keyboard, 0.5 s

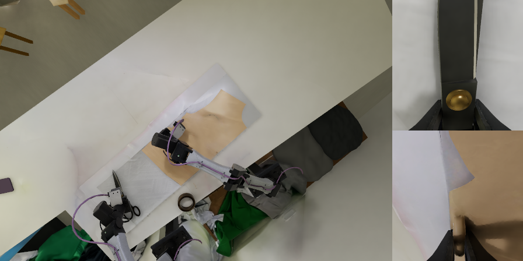R -57 1138 -201, -33 93 14, 60 33 -73, 8. L -268 1139 -530, -2 99 12, 97 -1 26, 25. Camera 1159, 9 98 -16, 100 -9 0

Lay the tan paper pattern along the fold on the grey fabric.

R> a1 r1 w2 z22 L> z21
